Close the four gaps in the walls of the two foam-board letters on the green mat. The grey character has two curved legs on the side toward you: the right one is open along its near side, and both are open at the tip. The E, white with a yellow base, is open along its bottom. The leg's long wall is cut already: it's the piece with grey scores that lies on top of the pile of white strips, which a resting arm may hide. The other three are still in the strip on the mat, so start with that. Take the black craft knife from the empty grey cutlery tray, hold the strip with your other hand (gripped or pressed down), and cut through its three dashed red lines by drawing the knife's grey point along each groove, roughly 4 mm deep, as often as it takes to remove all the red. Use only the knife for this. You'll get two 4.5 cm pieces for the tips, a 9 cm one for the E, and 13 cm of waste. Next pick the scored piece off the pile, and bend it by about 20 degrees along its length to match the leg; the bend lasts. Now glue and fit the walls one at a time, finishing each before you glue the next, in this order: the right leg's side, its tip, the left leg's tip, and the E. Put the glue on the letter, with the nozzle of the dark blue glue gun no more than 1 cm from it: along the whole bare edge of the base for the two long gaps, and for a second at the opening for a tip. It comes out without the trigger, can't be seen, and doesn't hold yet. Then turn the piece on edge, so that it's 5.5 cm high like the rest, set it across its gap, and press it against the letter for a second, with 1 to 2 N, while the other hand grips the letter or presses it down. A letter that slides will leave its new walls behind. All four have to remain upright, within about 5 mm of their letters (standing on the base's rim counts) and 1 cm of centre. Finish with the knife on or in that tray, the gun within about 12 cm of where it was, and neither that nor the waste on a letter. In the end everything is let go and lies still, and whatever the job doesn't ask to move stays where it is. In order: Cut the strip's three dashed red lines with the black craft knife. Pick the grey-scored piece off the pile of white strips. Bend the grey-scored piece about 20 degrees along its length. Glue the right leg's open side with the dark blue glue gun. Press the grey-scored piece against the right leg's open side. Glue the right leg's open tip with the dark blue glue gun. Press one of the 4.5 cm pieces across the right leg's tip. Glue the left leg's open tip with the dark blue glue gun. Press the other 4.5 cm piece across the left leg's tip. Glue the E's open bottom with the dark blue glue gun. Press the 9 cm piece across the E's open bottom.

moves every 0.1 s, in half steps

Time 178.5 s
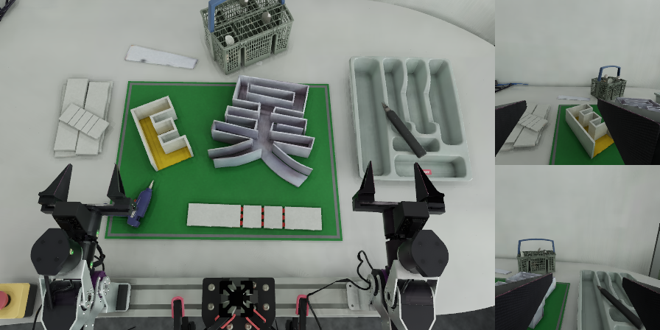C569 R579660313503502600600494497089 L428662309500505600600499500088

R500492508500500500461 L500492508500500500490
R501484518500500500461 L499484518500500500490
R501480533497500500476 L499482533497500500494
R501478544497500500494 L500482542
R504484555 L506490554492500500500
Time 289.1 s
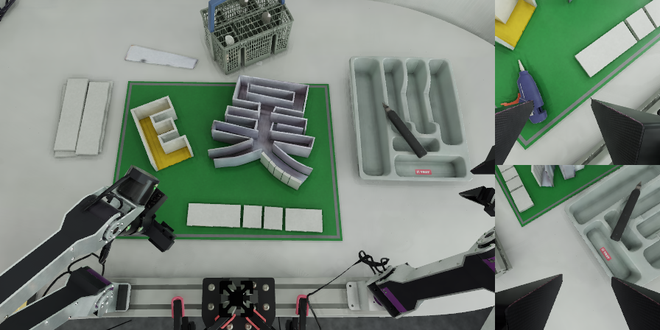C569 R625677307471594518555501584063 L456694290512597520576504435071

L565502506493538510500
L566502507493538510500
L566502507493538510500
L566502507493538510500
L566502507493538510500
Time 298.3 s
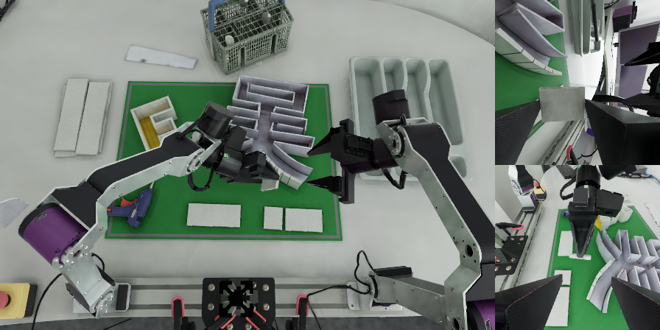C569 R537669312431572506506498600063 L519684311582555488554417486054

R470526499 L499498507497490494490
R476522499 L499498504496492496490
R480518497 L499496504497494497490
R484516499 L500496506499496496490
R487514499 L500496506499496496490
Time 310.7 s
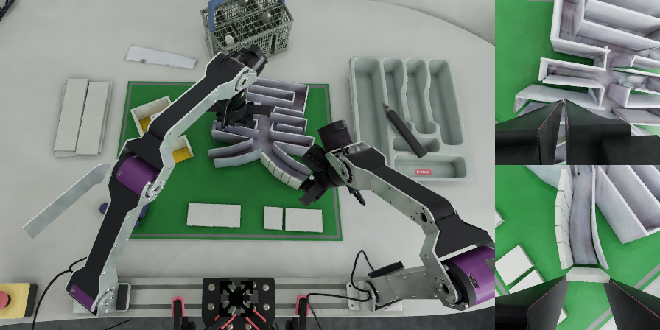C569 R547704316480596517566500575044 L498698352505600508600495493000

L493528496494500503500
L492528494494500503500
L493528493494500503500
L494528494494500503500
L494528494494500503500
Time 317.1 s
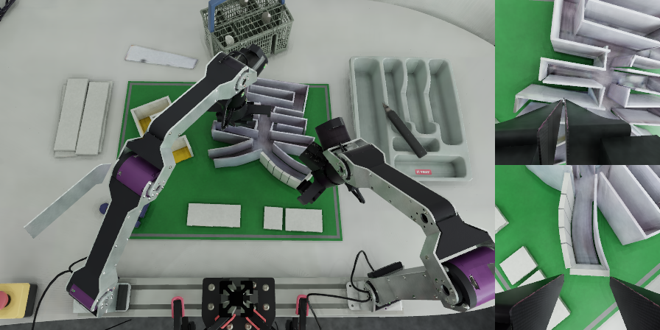C569 R546701315481597516566501575059 L498698352505600508600496493000

R506444500 L497516497
R507436501 L496504499
R508430500 L496494499
R506454503 L489472489
R500480506 L484450479
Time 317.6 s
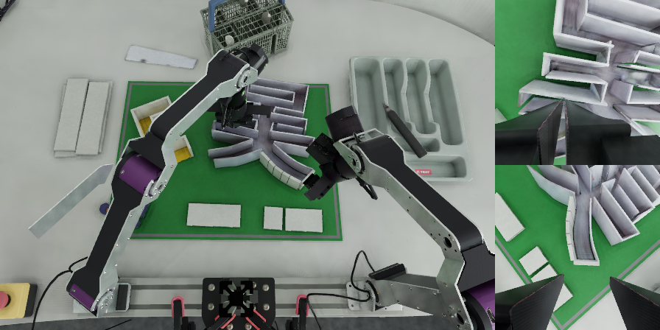C569 R548689315481597517566500575059 L497696350503600504600498493000

L472442466504502499540
L460446458508504497540
L462460462506504497538
L458474458507506499519
L449488455510508499506
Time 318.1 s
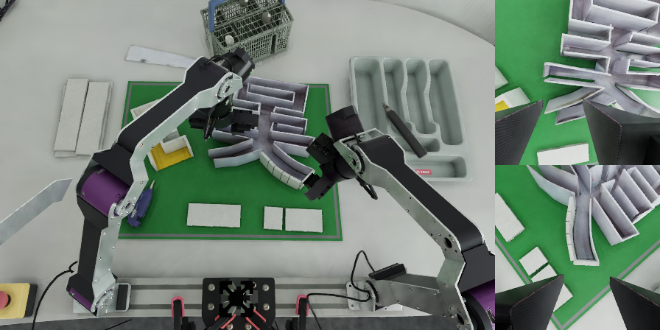C569 R548689315481597517566500575059 L489688341504600509599497488049

L441494446508508500500
L439492448510508499500
L441490446511508497500
L441492446510506499500
L441492446510506499500
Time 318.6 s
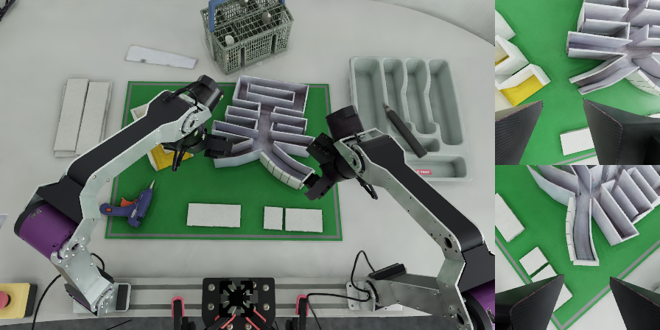C569 R548689315480597517566500575059 L477688329505599515598498481049

L441494446511508497500
L442494448511508497500
L442494448513508499500
L442496448513508499500
L446496452511506497500
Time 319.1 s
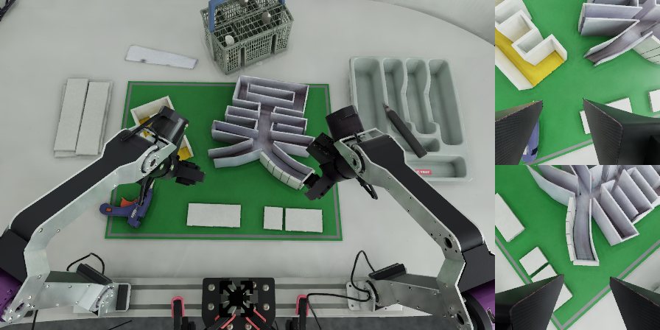C569 R548689315480597517566500575059 L463688315507597523596500472049

L448498453510506499500
L446502449510506499500
L450504453508504497500
L450510453507502496500
L449514452
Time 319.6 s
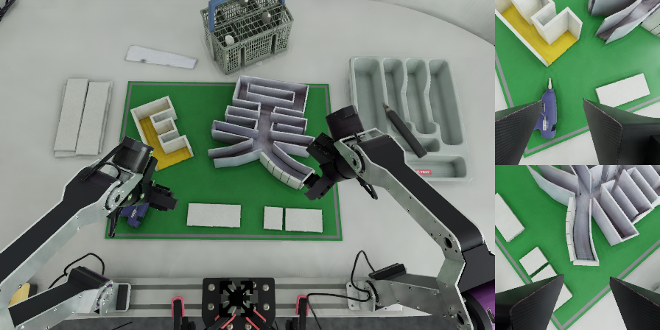C569 R548689315480597517566500575059 L452689305508596528594502467049

L450516451
L465512465
L472512469
L475514472
L476512476
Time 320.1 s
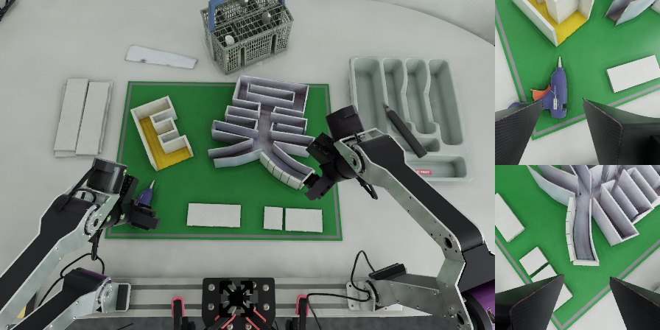C569 R548689315480597517566500575059 L442693296509595529594501467049

L482510482
L486508486
L489508486
L490506487
L490506487
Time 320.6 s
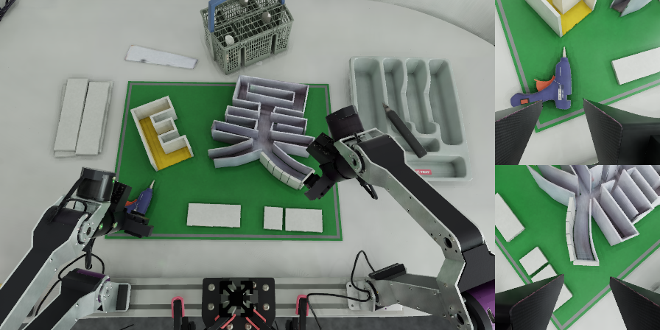C569 R548689315480597517566500575059 L439694293509595530595501468049

L492506489
L492506489
L494504494
hold
hold
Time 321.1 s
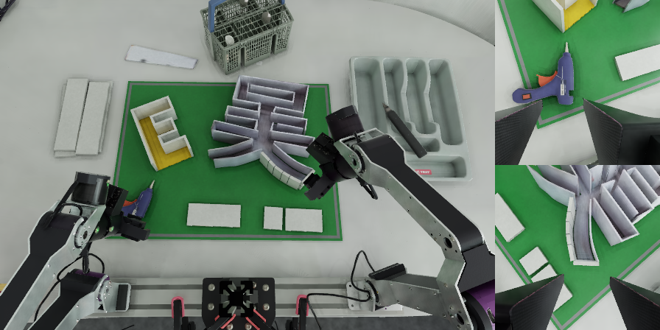C569 R548689315480597517566500575059 L438695291509595530595501468049

hold
hold
hold
hold
hold
L499528496500500500494
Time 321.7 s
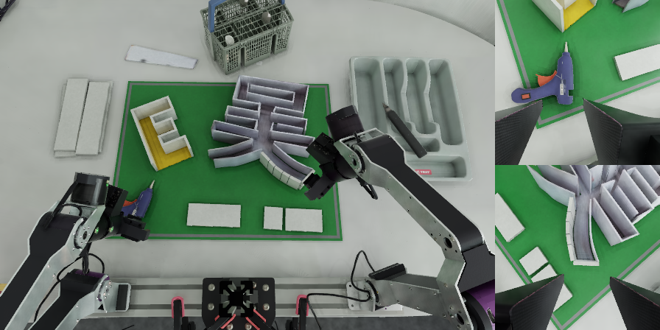C569 R548689315480597517566500575059 L438695291509595530595501468049

L500556492500502500494
L499558487
L499550487
L500540494
L499538496
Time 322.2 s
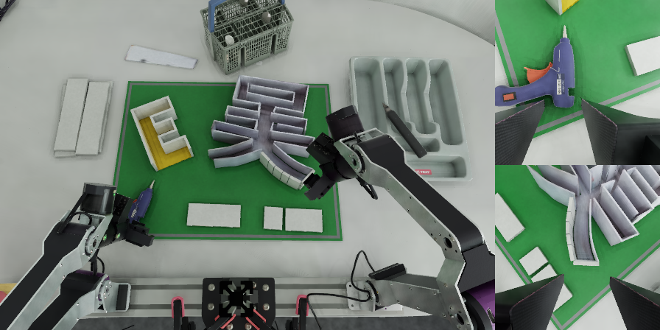C569 R548689315480597517566500575059 L437707290510595531594501467044

L500528500
L501520501
L501512501499500501460
L501506499499500501460
L501502499499500501471
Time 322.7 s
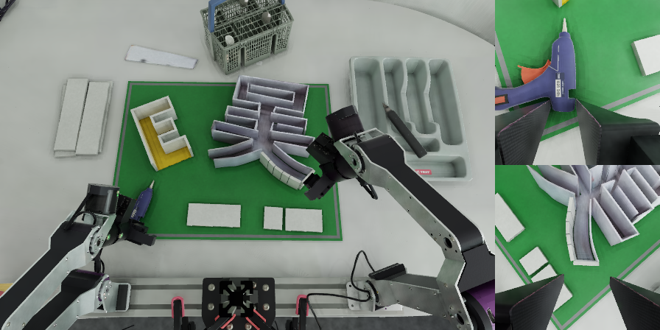C569 R548689315480597517566500575059 L438710291510595530594501467029

L501502499499500501472
L501502499497500500472
L501484499
L499466499
L500446503
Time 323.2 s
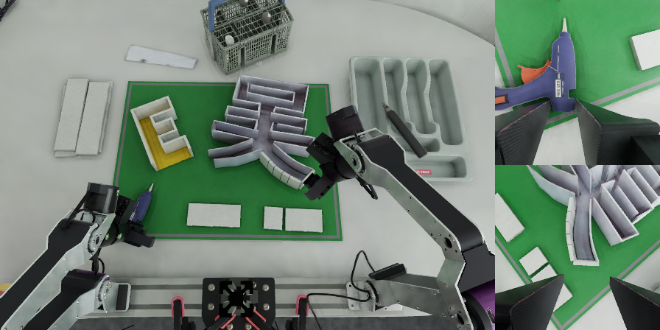C569 R548689315480597517566500575059 L437707288509596526594500467029

L501432513507500499490
L503422514508500500490
L501418513507500499490
L501444513507500499490
L501474510
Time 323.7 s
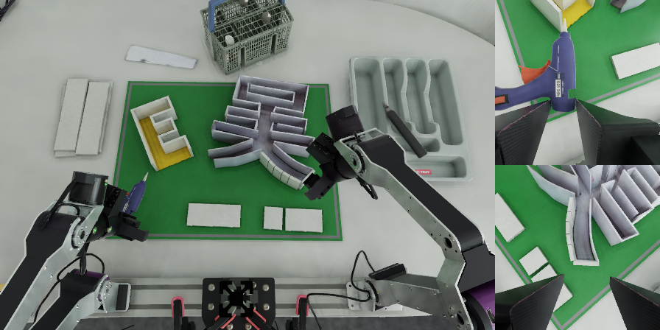C569 R548689315480597517566500575059 L438693290509595529594501467029

L500492503
hold
hold
hold
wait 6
R490502490497486494513 L514484517496512510490
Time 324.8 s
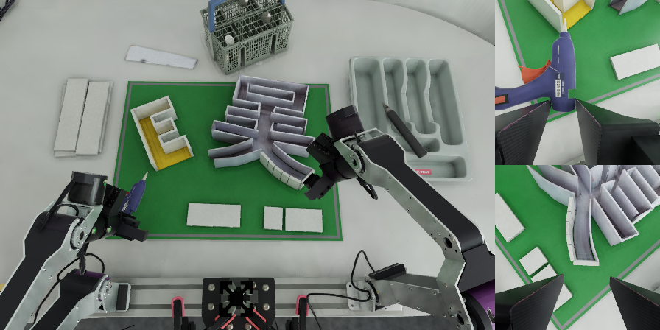C569 R548689315481597517565500576062 L438692290509595529594502466029

R479506482496472490513 L530466533494524520490
R472508477494466489506 L540458542492530523490
R472510477493466487500 L541460541490532524490
R472510477493464487500 L540466542490532524490
R472508477496464487500 L540470542490532524490
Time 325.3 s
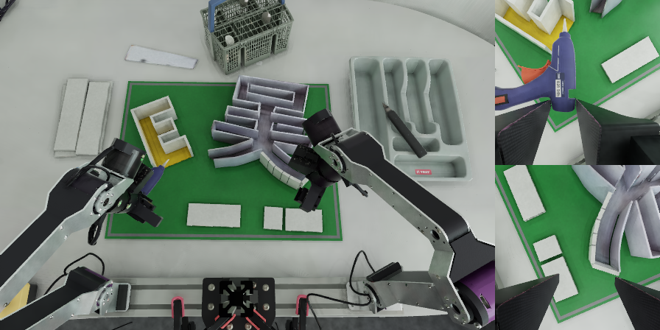C569 R541691310486599507540499592071 L446682300497597523581516444029

R473508476496466487500 L540478542490530524490
R473510476494466486500 L540486542492530525490
R475510480494464486500 L540498542490530527490
R475510480494464489500 L540504542489530525490
R472512477494468489500 L540514542489530525490
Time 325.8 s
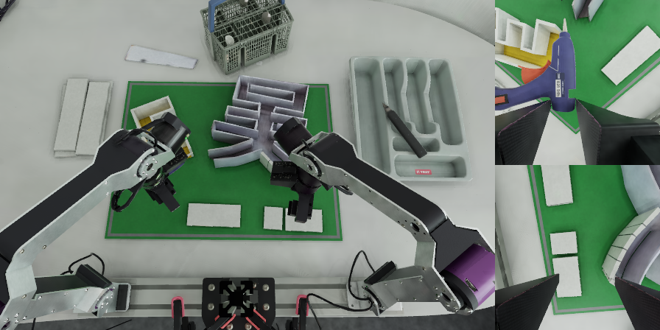C569 R535692304495600500511500599071 L455679310482596520559527424029

R469516475496470487500 L538518541492528525490
R467520473497480492500 L530518530492522520490
R470520473499492496500 L520514520494514514490
R476518479 L511508514496510510490
R482518482 L510506510497508508490
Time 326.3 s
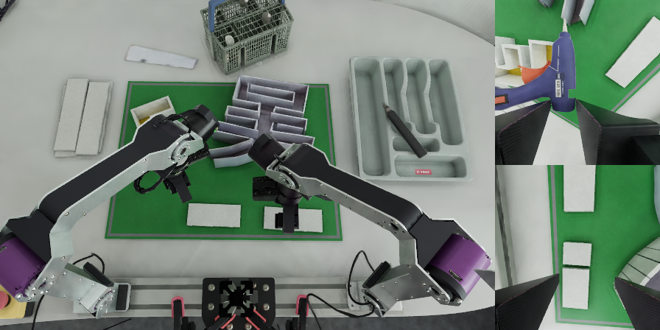C569 R528696299499600499500501600071 L461682316473594519544529415029

R487516484 L507506507499506507490
R490514487 L506506506497506506490
R490512490 L506504506499506504490
R492512489 L506504506499504504490
R492512489 L506504506499504504490
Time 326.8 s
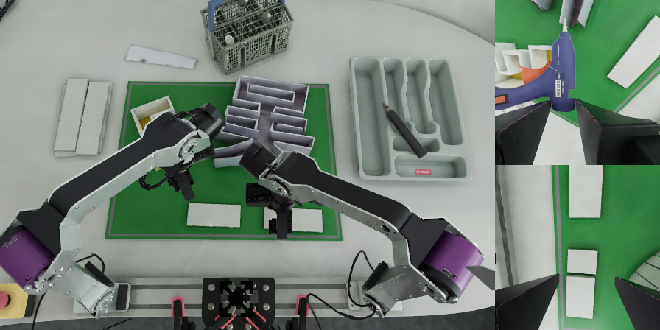C569 R525698297499600499500501600071 L462683317471594519540530413029

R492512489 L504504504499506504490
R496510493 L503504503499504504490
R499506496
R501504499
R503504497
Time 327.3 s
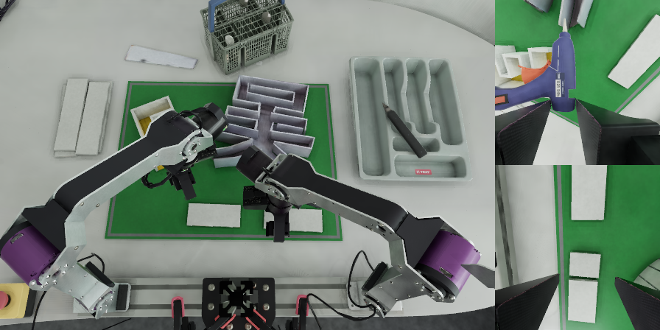C569 R524699296499600498500502600071 L463683318470594519538530412029

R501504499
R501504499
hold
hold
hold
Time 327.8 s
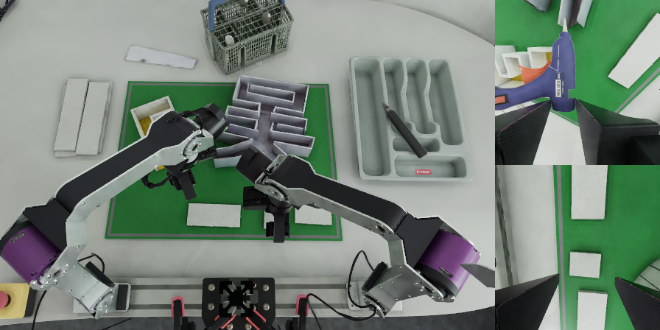C569 R524699296500600499500501600071 L463683318469593519537530412029

hold
hold
L504524496500492503490
L510550490500486506490
L513564487499488507490
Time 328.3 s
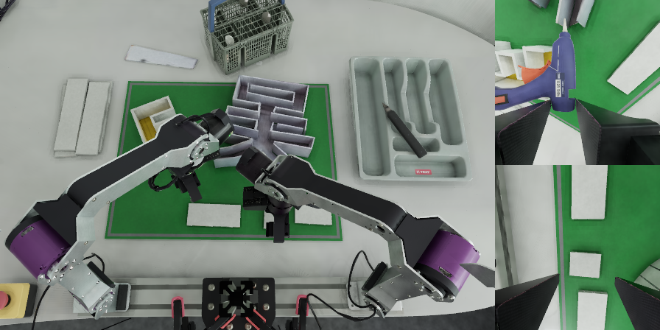C569 R524699296500600499500501600071 L464688317467593517543531415029

L510562487499488507490
L506544492499494504490
L501528496
L500518500
L500516500
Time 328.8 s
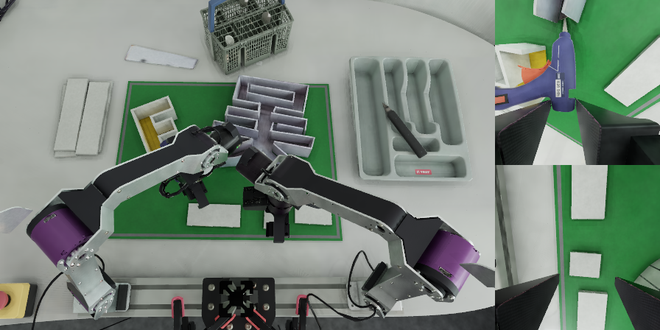C569 R524699296500600499500501600071 L465696316464592516545532416029

L500512500
L499506499
hold
hold
hold
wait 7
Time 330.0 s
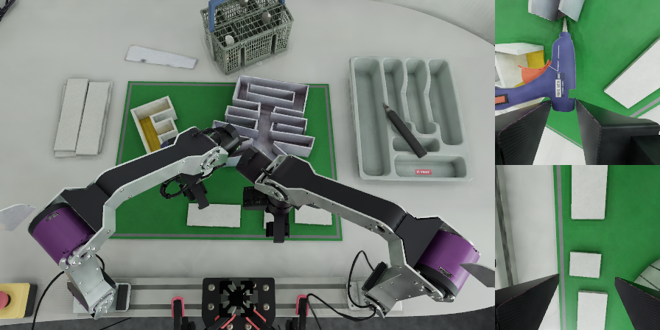C569 R524699296500600499500501600071 L465697316463592515545532416029

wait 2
L500470500
L500438500
L503418503
L506414506
L504446504
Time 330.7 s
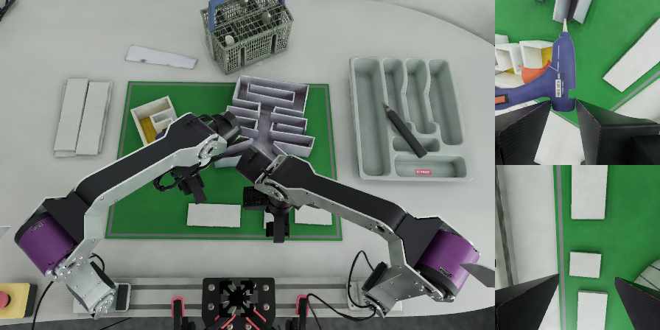C569 R524699296500600499500501600071 L465684316463592515545532416029

L504478504
hold
hold
hold
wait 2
L482508484504488490490
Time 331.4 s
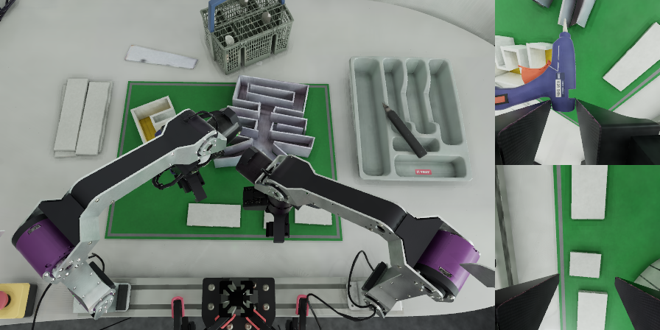C569 R524699296500600499500501600071 L465682316464592516546532417029

L465516467508476477490
L452516458510472473490
L449512458511472472490
L450514456511472472490
L449514458511470472490
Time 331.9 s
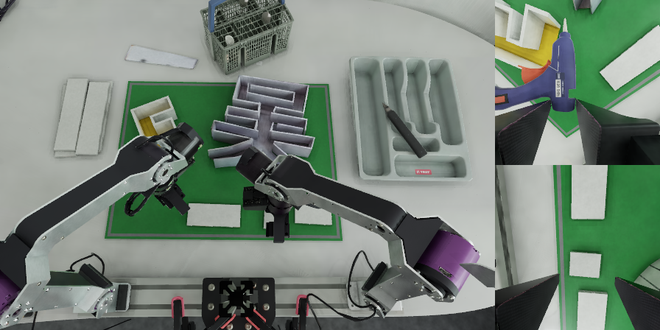C569 R524699296500600499500501600071 L455687306481597517570525433029

L450514459511470472490
L450514459513470470490
L452516458514470472490
L452516458514470472490
L458518463514472472490
